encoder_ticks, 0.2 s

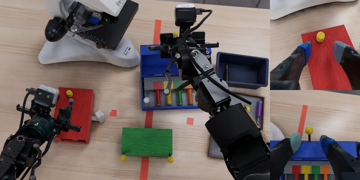R joints 43 10 -43 59 33 -22 -43, 466 -58 153, 69 9 -71, 14 -99 1, 34. L joints 15 -45 19 88 -40 0 4, 294 221 87, 80 -20 -57, -24 -97 1, 32. Camera 37 13 890, 35 3 -94, 9 -100 0
2537,2157,1562,2715,2418,1792,1562,34,2213,1538,2265,3053,1594,2053,2098,32

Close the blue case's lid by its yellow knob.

2555,2131,1565,2635,2429,1825,1602,30,2213,1538,2264,3053,1594,2053,2098,32
